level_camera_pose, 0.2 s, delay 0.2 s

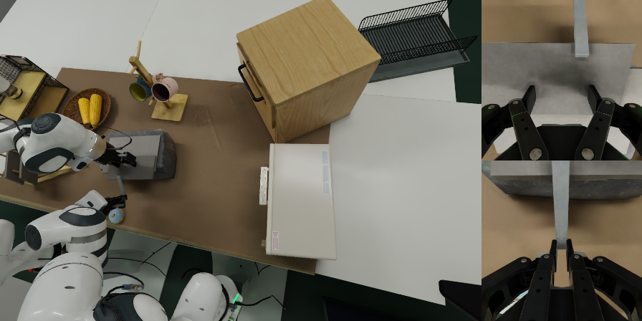R -605 828 166, 3 89 46, 100 -1 -4, 14. L -582 784 293, 1 100 0, -100 1 2, 71. Camera 921, -14 93 34, 99 15 0
R349707291503589546600499496014 L355696323501600500400501502071

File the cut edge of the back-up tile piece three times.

R366705289501593536600499498000 L355697324500600500400500502070
